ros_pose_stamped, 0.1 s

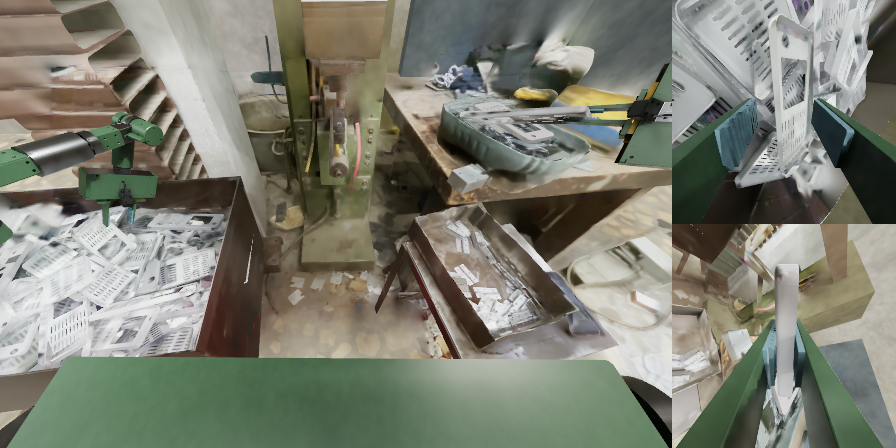R 570 -445 1059, 70 64 -33, 53 -15 83, 11. L 578 650 748, -46 37 -81, -68 44 59, 50. Base. Head 0 50. Camera 138 0 1259, 64 1 -77, 1 -100 0
right_pose: {position: {x: 0.5697, y: -0.4450, z: 1.0587}, orientation: {x: 0.499, y: 0.645, z: 0.571, w: 0.099}}
right_gripper: {position: 0.0114}
left_pose: {position: {x: 0.5775, y: 0.6496, z: 0.7475}, orientation: {x: 0.448, y: -0.838, z: -0.285, w: 0.125}}
left_gripper: {position: 0.0498}
base: {forward: 0.0000, left: 0.0000, turn_left: 0.000}
head: {pan: 0.000, tilt: 0.874}

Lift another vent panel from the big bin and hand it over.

right_pose: {position: {x: 0.6082, y: -0.4808, z: 1.0654}, orientation: {x: 0.488, y: 0.655, z: 0.547, w: 0.181}}
right_gripper: {position: 0.0000}
left_pose: {position: {x: 0.5749, y: 0.6512, z: 0.7430}, orientation: {x: 0.448, y: -0.838, z: -0.285, w: 0.125}}
left_gripper: {position: 0.0499}
head: {pan: 0.000, tilt: 0.872}
